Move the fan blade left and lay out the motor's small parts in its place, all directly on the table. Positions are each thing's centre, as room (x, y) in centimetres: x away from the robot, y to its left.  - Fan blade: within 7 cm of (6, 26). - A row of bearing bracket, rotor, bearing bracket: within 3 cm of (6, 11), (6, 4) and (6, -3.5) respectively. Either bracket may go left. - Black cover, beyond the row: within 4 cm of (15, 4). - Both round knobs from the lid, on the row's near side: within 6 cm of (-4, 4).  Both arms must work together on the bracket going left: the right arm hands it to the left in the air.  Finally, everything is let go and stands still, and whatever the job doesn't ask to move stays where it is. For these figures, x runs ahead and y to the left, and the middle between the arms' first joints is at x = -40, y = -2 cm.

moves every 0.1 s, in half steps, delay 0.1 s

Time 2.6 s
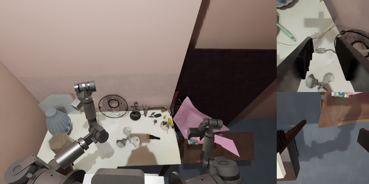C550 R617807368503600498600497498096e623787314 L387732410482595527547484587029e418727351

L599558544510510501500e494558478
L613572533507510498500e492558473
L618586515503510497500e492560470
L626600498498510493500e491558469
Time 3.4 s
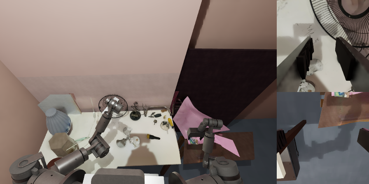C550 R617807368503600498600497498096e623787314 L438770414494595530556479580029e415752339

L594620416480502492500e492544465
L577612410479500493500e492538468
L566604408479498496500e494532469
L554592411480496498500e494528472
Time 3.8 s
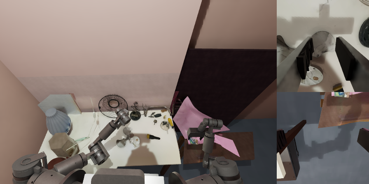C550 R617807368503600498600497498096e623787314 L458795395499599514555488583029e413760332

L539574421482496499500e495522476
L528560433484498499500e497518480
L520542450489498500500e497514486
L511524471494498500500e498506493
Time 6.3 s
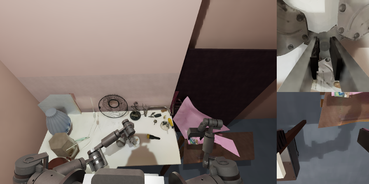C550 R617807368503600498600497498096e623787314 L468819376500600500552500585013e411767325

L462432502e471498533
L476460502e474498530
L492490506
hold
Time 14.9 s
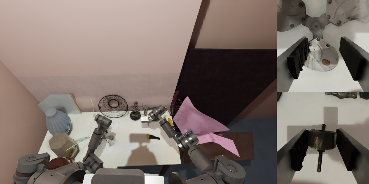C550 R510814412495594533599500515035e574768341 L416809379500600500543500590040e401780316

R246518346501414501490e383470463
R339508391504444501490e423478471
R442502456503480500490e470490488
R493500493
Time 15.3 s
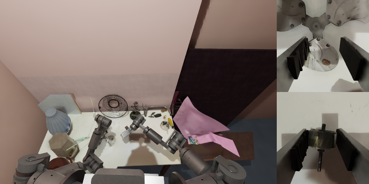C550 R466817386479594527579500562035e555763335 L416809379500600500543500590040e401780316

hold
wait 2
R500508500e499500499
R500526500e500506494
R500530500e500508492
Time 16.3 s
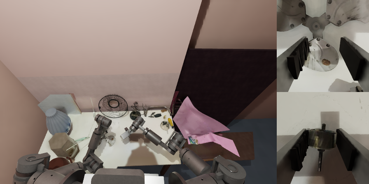C550 R465822386479594527578500562035e554764334 L416809379500600500543500590040e401780316

hold
R500500500500500500519
R500500500500500500519
R500500500500500500512
hold
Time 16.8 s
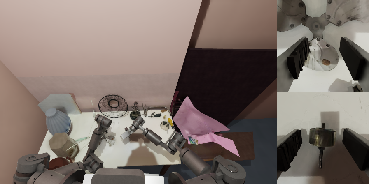C550 R465822386479594527578500562055e554764334 L416809379500600500543500590040e401780316

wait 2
R500484500
R500468500
R516446512501486499500
R530430523501474499500
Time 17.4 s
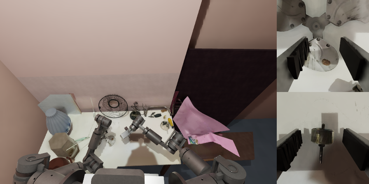C550 R466817386478594526577500564055e555763335 L416809379500600500543500590040e401780316

R520458519501486499500
R506490508e499500499
Re496506493
hold
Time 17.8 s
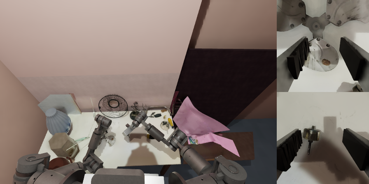C550 R469809389477594525571498571055e557761339 L416809379500600500543500590040e401780316

hold
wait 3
R503500503e503500500
R509502508499496499500e506500503
R517506517500492497500e510498507
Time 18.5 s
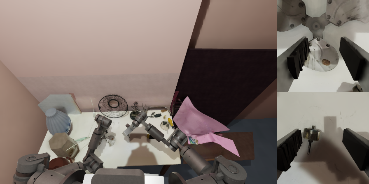C550 R470810389477594525570498571055e558761339 L416809379500600500543500590040e401780316

R526508528501490496500e514498511
R536510534500486494500e517496514
R543510541497484494500e522494518
R549512547498482493500e523492519
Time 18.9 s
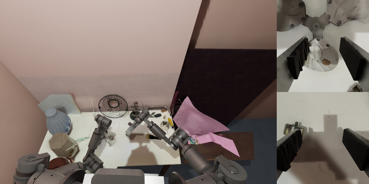C550 R476812395478595522563496578055e561761341 L416809379500600500543500590040e401780316

R555512550498480493500e527492521
R561510552497478494500e529492522
R566510555498476496500e533492523
R571510556498476496500e537492525
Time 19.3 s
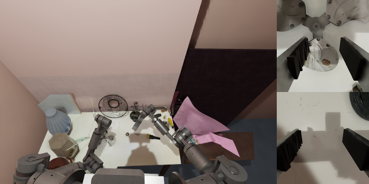C550 R489814406479596517548495588055e567759346 L416809379500600500543500590040e401780316

R574508556498474496500e537488525
R573504553499474499500e539490523
R575504552500474500500e540490522
R575504552500474503500e540488522
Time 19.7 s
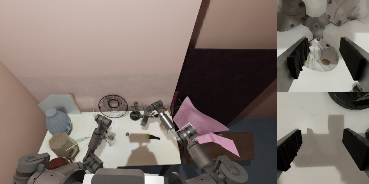C550 R504816418478597512528495596054e575757351 L416809379500600500543500590040e401780316

R576502550500474503500e539488520
R573498545502474504500e537486519
R569496541503476506500e539488517
R569496538503478506500e537488516
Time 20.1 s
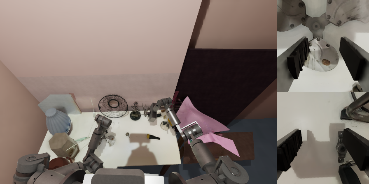C550 R520816428474596507507494600054e583754355 L416809379500600500543500590040e401780316

R564496534503478506500e533486515
R559496531503480506500e531486513
R552494527504482504500e529488511
R547494523506484506500e526492508
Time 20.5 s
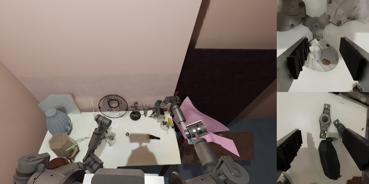C550 R533815435469595505491492599054e590751358 L416809379500600500543500590040e401780316

R540496519503488506500e524494506
R530498515502490504500e517492505
R523496511503492503500e513496504
R511496505e508502500
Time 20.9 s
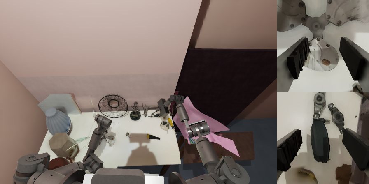C550 R541814439465594504482489598054e594749360 L416809379500600500543500590040e401780316

R504500501e504502498
R501500501
hold
hold
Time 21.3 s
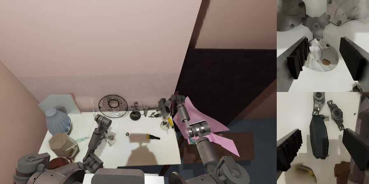C550 R542814439465593504481488597054e595749360 L416809379500600500543500590040e401780316

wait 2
R500516500e500506497
R503548500500498500500e496510493
R503554497e494510494
R501526496e498508496
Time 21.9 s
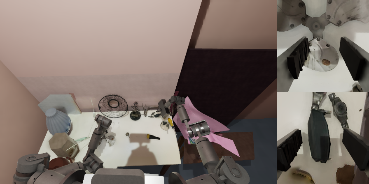C550 R542820439464593504480488597054e595750360 L416809379500600500543500590040e401780316

R501504499
hold
hold
hold
R500500500500500500460
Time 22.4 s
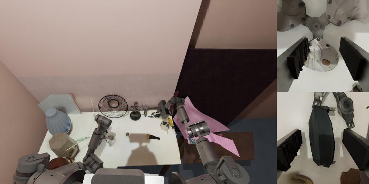C550 R543822439464593504480488597054e594750359 L416809379500600500543500590040e401780316

R500500500500500500460
R500500500500500500470
R500500500500500500470
R500500500500500500470
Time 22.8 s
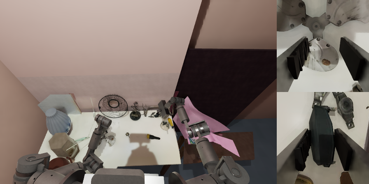C550 R543822439464593504480488597031e594750359 L416809379500600500543500590040e401780316

R500484500
R500468500
R498448482501514501472
R496432463501526501472
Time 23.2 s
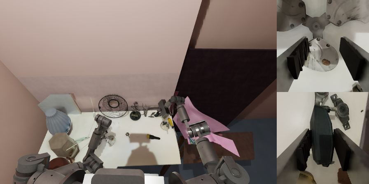C550 R542817438464593505482488598028e596751359 L416809379500600500543500590040e401780316

R498440438500528500472
R494440420500528500490
R497470453501516499490e502536472
R500498492e487512490
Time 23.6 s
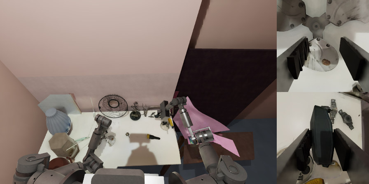C550 R541804426466593512502488599028e603762351 L416809379500600500543500590040e401780316

hold
hold
hold
R460508495499500501490e477496503
R362530479494502503490e425486506
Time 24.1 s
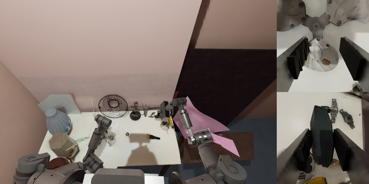C550 R539804425466593513503488599028e599763350 L416809379500600500543500590040e401780316

R263548454493504502490e367472506
R217554429496504499490e333458496
R232544416501506499490e331452480
R290526425506508497490e361454472
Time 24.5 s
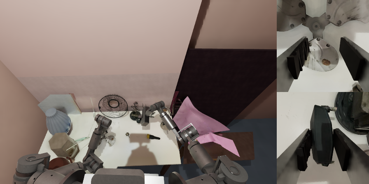C550 R490814414466593511508491599028e574757350 L416809379500600500543500590040e401780316

R374512449506504497490e413466478
R451500479e469488489
R493500496
hold
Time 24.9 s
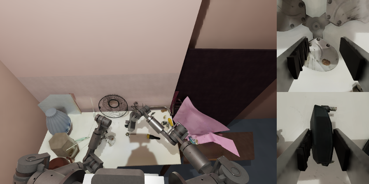C550 R467817406468593515510488599028e557751346 L416809379500600500543500590040e401780316

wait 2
R500508500e501504499
R500526500e498508493
R501530499e498510493
R501514499e500506497
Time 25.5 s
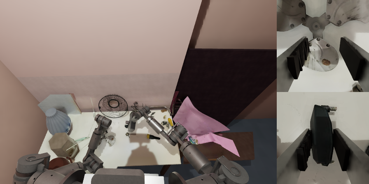C550 R467820406468593515511487599027e556752346 L416809379500600500543500590040e401780316

hold
hold
hold
hold
R500500500500500500540
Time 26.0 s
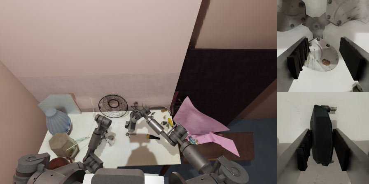C550 R468821406468593515511488599027e556752346 L416809379500600500543500590040e401780316

R500500500500500500540
R500500500500500500535
R500500500500500500509
hold
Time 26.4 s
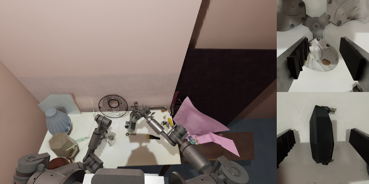C550 R468821406468593515511488599074e556752346 L416809379500600500543500590040e401780316

hold
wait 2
R500484500
R500468500
R520448502499514501500
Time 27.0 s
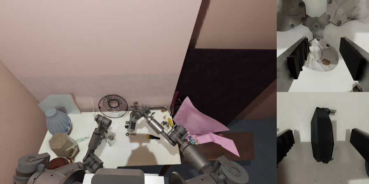C550 R467819406468593515510488599076e557752346 L416809379500600500543500590040e401780316

R540432502499526501500
R565432504499530501500
R582436506499530501500e551530502
R591438506499528501500e545532496
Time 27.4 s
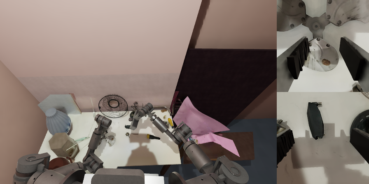C550 R478805406471594520529489595076e566755349 L416809379500600500543500590040e401780316

R591440503497530503500
R589442505499530501500
R592440505499528501500
R552466503499516501500
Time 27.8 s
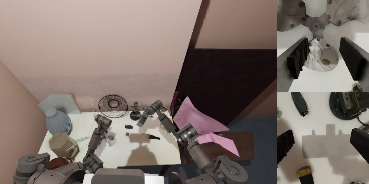C550 R498792406475594524549491587076e575759350 L416809379500600500543500590040e401780316

R513492504e496504493
Re488504492
hold
hold
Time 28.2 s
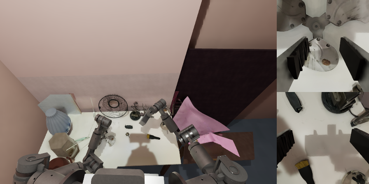C550 R502789407475594525553492584076e577760350 L416809379500600500543500590040e401780316

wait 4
R506504517499510501500e497498500
R523514563497534506500e494496500
R547530611497562509500e490492502
R573550630496580510500e487490502
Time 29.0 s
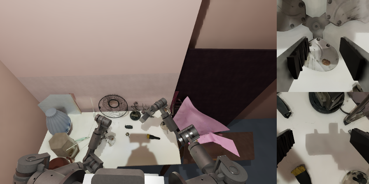C550 R506792417478593529569494572076e577759350 L416809379500600500543500590040e401780316

R596574625495586509500e486488500
R604590605493584504500e484488502
R594590570493570502500e486486503
R575578541494550500500e490490502
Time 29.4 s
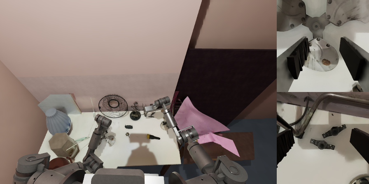C550 R527808443494593535599500517075e574757350 L416809379500600500543500590040e401780316

R544548517497528500500e496496499
R514518505500510500500e499500499
R500504500
hold
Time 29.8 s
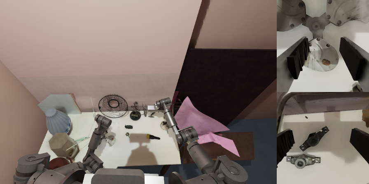C550 R535816447501594534600500498075e573756350 L416809379500600500543500590040e401780316

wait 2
R500514500e500502500
R500540500e500504497
R500544500e498506496
R501522499e499502499
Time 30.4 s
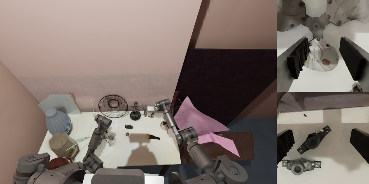C550 R535822447501594535600500498075e573756350 L416809379500600500543500590040e401780316

R500504497
hold
hold
hold
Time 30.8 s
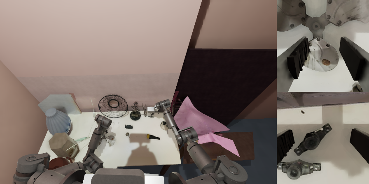C550 R535823447501594534600500498075e572757350 L416809379500600500543500590040e401780316

R500500500500500500460
R500500500500500500460
R500500500500500500460
R500500500500500500460
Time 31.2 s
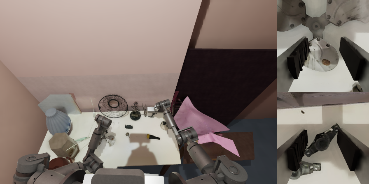C550 R535823447501594534600500498034e572757350 L416809379500600500543500590040e401780316

R500500500500500500473
R500500500500500500473
R500500500500500500473
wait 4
R500484500
R500468500
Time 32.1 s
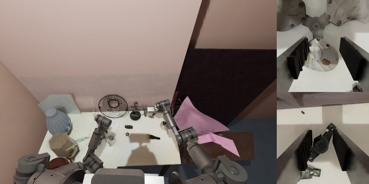C550 R535823447501594534600500498027e572757349 L416809379500600500543500590040e401780316

R487446488500488500490
R475430471500474500490
R485460481500484500490
R497494497
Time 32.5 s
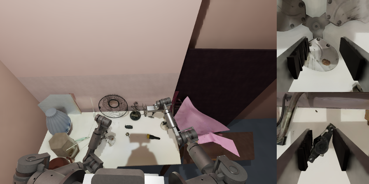C550 R532812443497594534600500509027e573758349 L416809379500600500543500590040e401780316

hold
hold
R478506482500490500490e497512489
R423518430500464497490e486538465
R364530362500434497490e477564434
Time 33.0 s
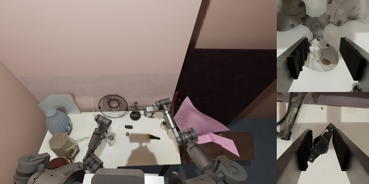C550 R527812439495594534599499517027e572761346 L416809379500600500543500590040e401780316

R328534301499416499490e471578412
R332528271497412500490e472574404
R363516284500422503490e478558413
R419504356502450504490e489538442
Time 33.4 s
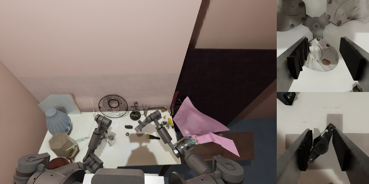C550 R493817396477594524571499571027e567774330 L416809379500600500543500590040e401780316

R470504441499482501490e494514478
R494500489
hold
hold
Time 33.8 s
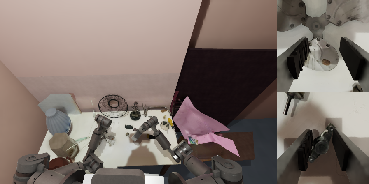C550 R486818383473594520559500580027e566779323 L416809379500600500543500590040e401780316

hold
R500510500e503502497
R500528500e505508491
R500530500e505508491
R501516499e504504496
hold
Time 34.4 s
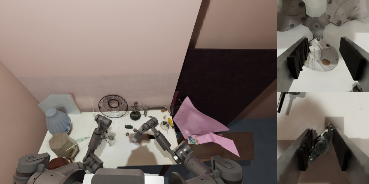C550 R486822384472594520560500580027e566779322 L416809379500600500543500590040e401780316

hold
hold
hold
R500500500500500500514
R500500500500500500514
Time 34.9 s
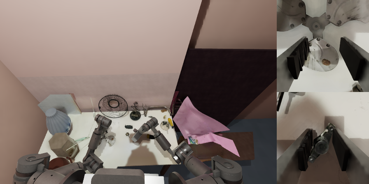C550 R486822383473594520560500580030e566780322 L416809379500600500543500590040e401780316

R500500500500500500507
hold
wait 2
R500484500
R500468500
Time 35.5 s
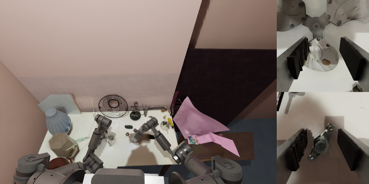C550 R486822383473594520559500580041e566779323 L416809379500600500543500590040e401780316

R501446523504488504500
R502428541506476508500
R509428566506476508500
R512434583504476510500
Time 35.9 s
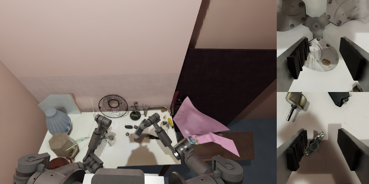C550 R486810389467592519549500587040e567775330 L416809379500600500543500590040e401780316

R514436590506476511500
R514436593506476511500
R507462554503486506500
R503488514
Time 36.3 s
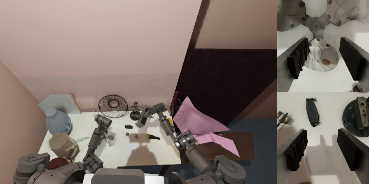C550 R488797407457589515533500594040e570765342 L416809379500600500543500590040e401780316

hold
hold
R512512511499498499500e510496507
R542540540499488499500e539490526
R584564574499482501500e575484541
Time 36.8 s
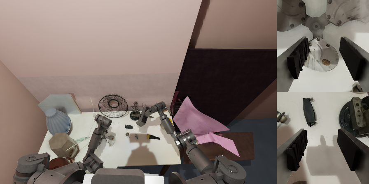C550 R491799410456589513530500596040e574763345 L416809379500600500543500590040e401780316

R626574600500486503500e596478547
R648568608500492506500e600474543
R648554600503500506500e590476533
R603528565503504503500e558484517
